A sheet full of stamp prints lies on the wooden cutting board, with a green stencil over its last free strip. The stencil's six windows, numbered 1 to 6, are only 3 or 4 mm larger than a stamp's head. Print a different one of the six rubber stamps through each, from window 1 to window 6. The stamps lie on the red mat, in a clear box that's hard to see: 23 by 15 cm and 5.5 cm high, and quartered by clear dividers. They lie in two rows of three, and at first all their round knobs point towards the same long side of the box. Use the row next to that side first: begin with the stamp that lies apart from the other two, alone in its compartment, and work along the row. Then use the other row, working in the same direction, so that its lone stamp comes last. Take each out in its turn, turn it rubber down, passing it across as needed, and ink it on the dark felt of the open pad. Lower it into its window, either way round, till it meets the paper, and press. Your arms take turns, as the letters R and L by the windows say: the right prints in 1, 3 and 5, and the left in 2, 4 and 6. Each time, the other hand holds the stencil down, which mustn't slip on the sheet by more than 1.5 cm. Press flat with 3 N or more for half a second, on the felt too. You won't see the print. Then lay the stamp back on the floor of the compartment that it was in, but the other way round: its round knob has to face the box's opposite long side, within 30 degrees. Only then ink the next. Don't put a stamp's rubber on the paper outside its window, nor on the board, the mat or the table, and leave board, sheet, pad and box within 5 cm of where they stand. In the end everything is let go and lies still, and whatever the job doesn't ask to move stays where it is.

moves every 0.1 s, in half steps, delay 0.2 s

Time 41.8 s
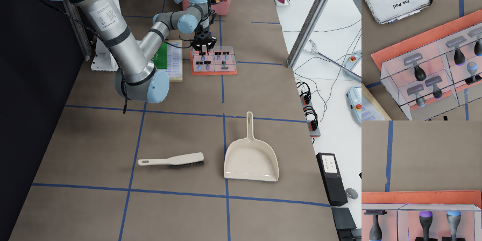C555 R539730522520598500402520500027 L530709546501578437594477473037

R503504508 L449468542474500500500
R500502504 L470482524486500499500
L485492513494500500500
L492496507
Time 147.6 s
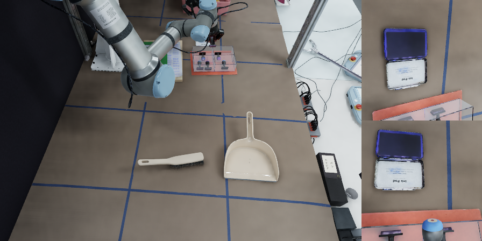C555 R555728541520595523598480499014 L532707569543590490588456486038

R565512487468502498490 L503498508587656488500
R537504491482500499490 L502500504583654490500
R522500494492500501490 L502500502568628493500
R514498497 L502500500554602494500
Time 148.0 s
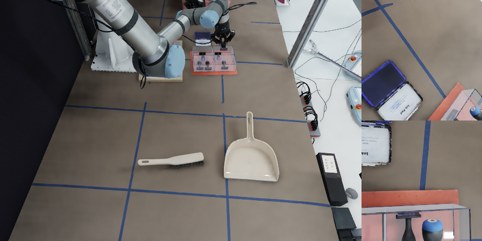C555 R566731539521598502598479502014 L533706571546588496557467425038

R508496497 L502500500536568497500
R506496500 L502500502522540498500
R504496500 L500500502512520499500
R504498500 L500500502506510500500
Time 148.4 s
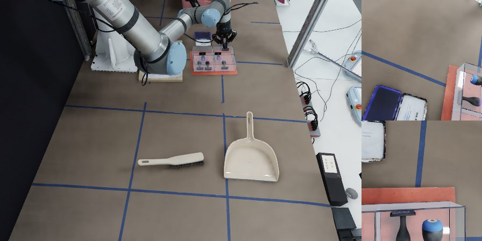C555 R567731538520598501598480503014 L533706570547588496521485403038

hold
hold
hold
hold
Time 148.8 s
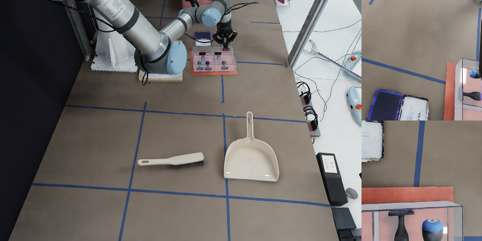C555 R568731538520598501598480503014 L533706571546588496517487402038

hold
R498504500500502500490
R500508500500504500490
R504528500
R508548499
R512570501
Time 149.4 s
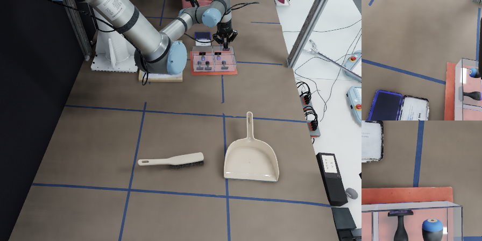C555 R568732538520598501598480502014 L533706571547588496517487402038

R514590503
R514590503
R512586503
R508566503
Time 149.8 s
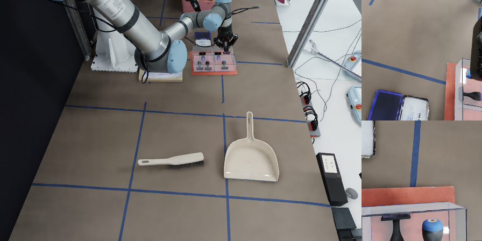C555 R570740538520598501598480501014 L533706571547588496517487402038

R504546502
R500528502500502500514
R498516502500502500513
R496508502500500500513
